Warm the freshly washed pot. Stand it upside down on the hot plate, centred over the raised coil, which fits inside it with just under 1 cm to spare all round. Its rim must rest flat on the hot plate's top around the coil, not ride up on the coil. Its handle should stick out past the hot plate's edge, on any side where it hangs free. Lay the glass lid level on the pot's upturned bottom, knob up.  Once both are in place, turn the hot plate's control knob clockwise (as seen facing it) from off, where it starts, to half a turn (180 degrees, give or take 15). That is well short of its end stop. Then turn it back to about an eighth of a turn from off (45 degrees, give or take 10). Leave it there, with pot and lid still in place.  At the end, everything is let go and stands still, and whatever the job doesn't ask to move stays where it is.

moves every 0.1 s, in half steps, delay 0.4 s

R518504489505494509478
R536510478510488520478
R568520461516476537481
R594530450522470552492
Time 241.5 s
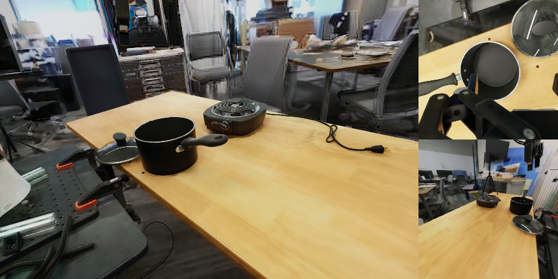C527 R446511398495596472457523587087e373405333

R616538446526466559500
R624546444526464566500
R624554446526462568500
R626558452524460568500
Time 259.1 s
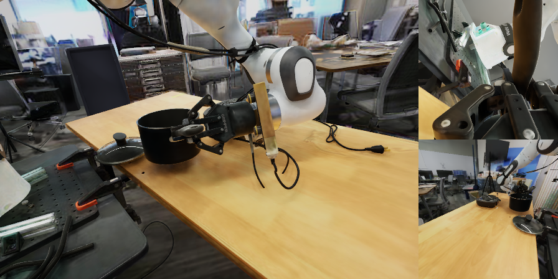C527 R478547354406501465485409539017e461474361

R504504499
R504504499
R504504499
R504504499
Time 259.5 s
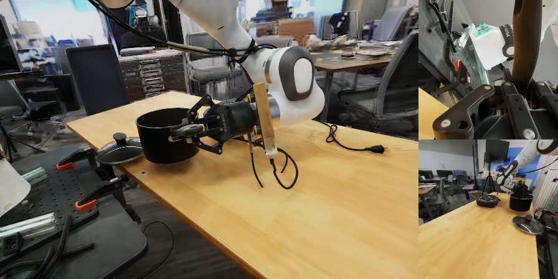C527 R477547354406501465485409538017e460474361

R504504499
R504488501
R504474501498502499490
R505448505493510496490
R509426510488518493490
R511410520476532488490
R514404529469546484490
R518410535460556482490
R519418534456560483490
R522426536451562486490
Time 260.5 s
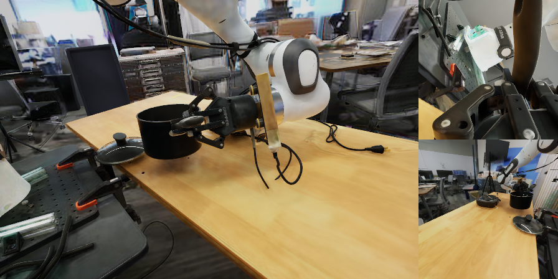C527 R479541353405500468486410542017e460472360

R522432537448562491490
R523434541448562497490
R524434545447562502490
R526436549446564506490
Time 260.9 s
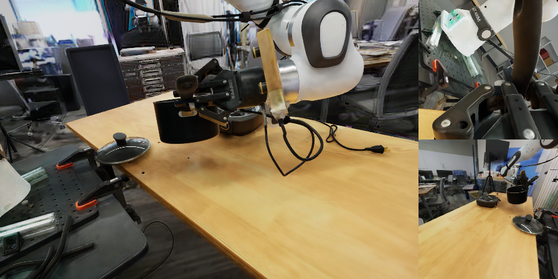C527 R482528357400505492491421560017e460465356

R526436551447564510490
R529436554448564514490
R532440558446564516490
R537446561446564521490e459416486
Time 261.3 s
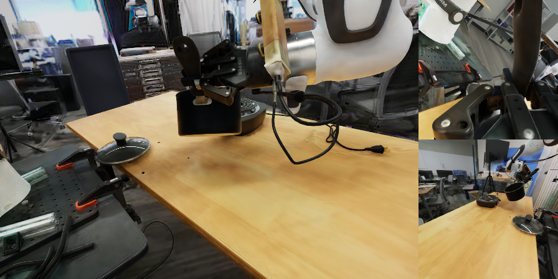C527 R487520361402510519509438578017e459459351

R540454566446564523490e454414491
R543458569447566527490
R547458568448568530490
R550462570452568536490
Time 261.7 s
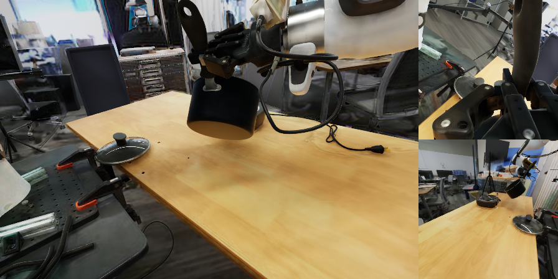C527 R492510366411512544536459584017e457452348

R550464572453568540490
R553470575456568545490
R557472574459568548490
R559478573462568552490
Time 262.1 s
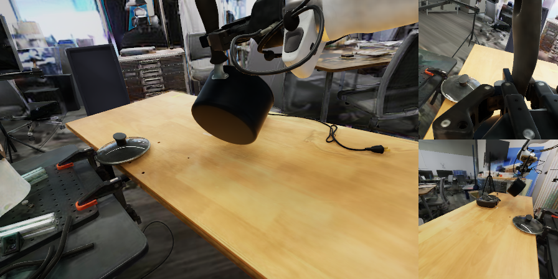C527 R499505374424516563561484577017e452444347

R563480572465568555490
R562486570470568558490
R564490570473568561490
R566496567476568564490
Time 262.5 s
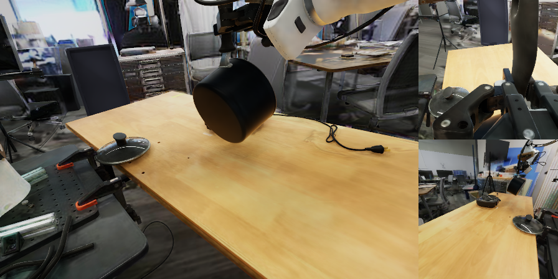C527 R506501383441518579581510558016e447436349

R567502565480568565490
R568508562485566568490
R568514561490566571490
R567522559494566572490e466470505
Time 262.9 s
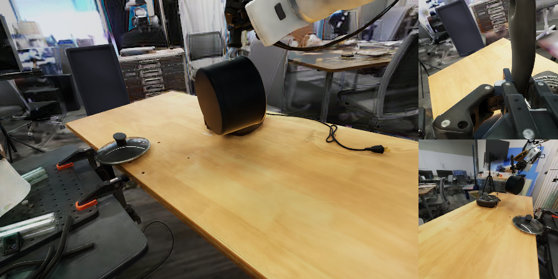C527 R515501392460519590588536531016e442431352

R567528557497566573490e470474504
R566534553504564576490
R563538551508562577490
R562548548512562575490
